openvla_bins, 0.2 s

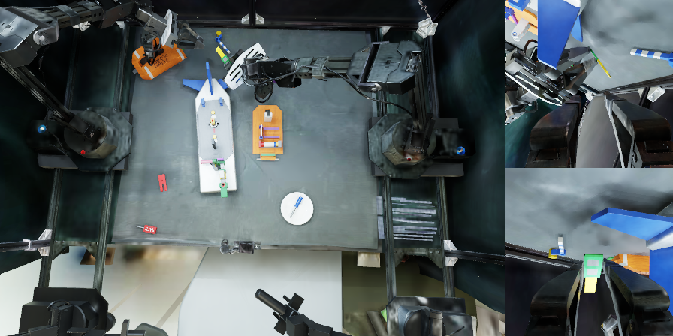R -74 -335 982, -48 -33 82, -67 74 -10, 19. L -155 -373 914, 79 27 56, -18 -76 63, 24. Camera 963, 0 -18 -98

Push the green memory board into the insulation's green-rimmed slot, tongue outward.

128 128 128 128 128 128 48 132 124 137 90 125 96 92
